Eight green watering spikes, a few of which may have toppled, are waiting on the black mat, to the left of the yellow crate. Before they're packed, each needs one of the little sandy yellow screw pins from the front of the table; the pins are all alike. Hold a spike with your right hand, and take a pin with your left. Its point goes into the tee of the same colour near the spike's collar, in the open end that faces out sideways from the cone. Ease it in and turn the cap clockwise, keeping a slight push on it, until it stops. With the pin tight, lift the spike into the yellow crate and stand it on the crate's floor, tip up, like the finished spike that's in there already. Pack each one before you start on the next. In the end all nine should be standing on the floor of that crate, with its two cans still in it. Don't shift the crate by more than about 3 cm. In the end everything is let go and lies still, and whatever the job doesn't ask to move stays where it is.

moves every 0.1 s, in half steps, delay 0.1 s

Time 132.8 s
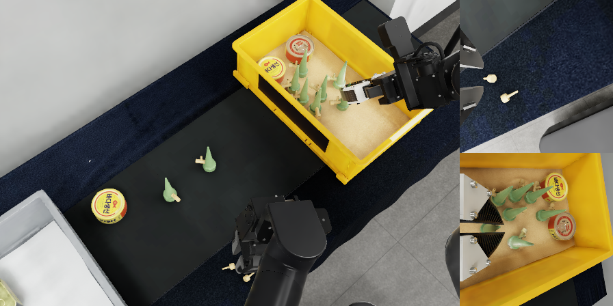C563 R568762425472582549589504544013e645663330 L501768322474596496517500401025e504674250

R503510500
R500500500
R500500500
hold
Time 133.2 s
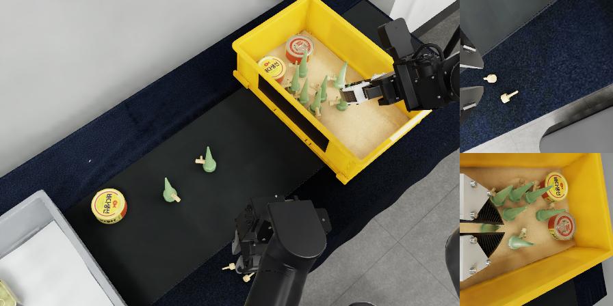C563 R568763425472582550590504544013e644663330 L501768323474596496517500401025e504674250

hold
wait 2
R500500500500500500520 L498508499
R500502500502500501520 L497514497500498500500
R500500500500500500518 L497528495
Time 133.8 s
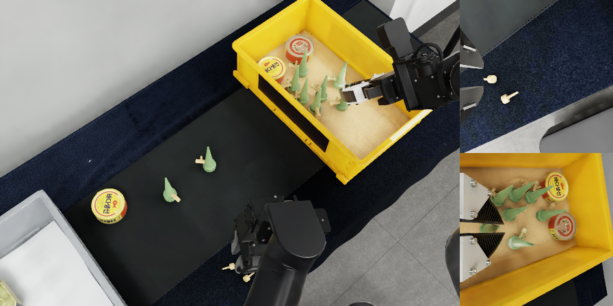C563 R568763425472582550590504544018e644663330 L500769323473596496517501401025e504674250

R501500498500500500509 L500540494
R500492500 L497540492
R500486500 L495532493
R505476497 L498520496
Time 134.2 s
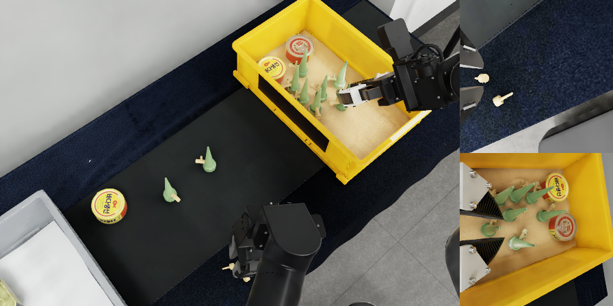C563 R568762425471582550590504544031e645663330 L499776322473596496517501401025e507674251

R508468497 L500510497
R508454497 L501504498498498499482
R507444495 L503502500500498500482e495494509
R503430497 L504500501500500500487e492494509
